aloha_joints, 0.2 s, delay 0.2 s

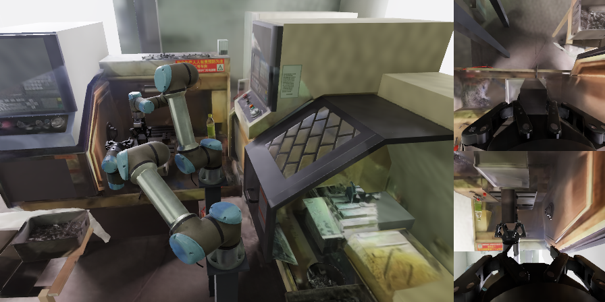R joints 214 -20 57 -217 -125 1, -508 499 514, 1 100 0, -100 1 0, 88. L joints 215 -74 108 -124 -91 36, -419 644 423, 0 -1 -100, -100 0 0, 52. Camera -108 -1063 1223, 13 88 -47, 99 -14 0
[3.761, -1.284, 1.880, -2.159, -1.580, 0.631, 0.60, 3.743, -0.345, 0.989, -3.793, -2.186, 0.009, 1.00]

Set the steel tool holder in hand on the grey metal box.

[3.728, -1.259, 1.909, -2.217, -1.580, 0.598, 0.14, 3.743, -0.345, 0.989, -3.793, -2.186, 0.009, 1.00]
